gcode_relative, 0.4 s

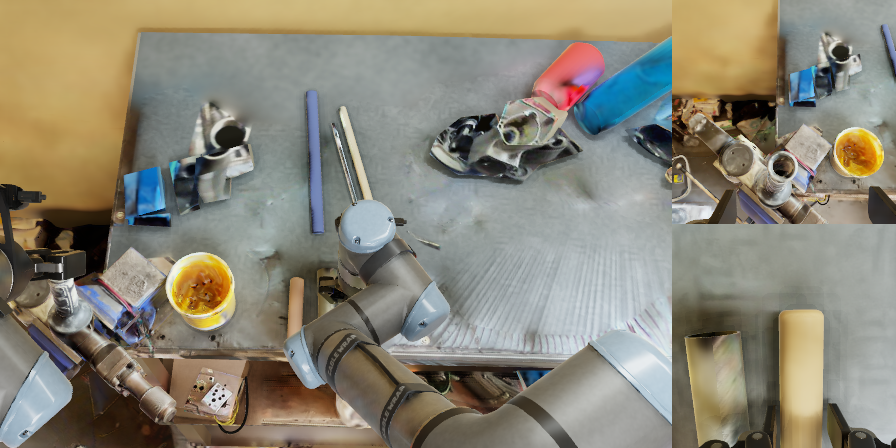R 470 -85 24, 0 0 -100, 0 -100 0, 38. L 377 317 421, 48 2 -88, 2 -100 -1, 88. Camera -7 -52 1349, 43 1 -90, 2 -100 0

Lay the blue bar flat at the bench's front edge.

T1 G91 G1 X32.6 Y9.7 Z57.4 A0.0 B0.0 C0.2 S38.3
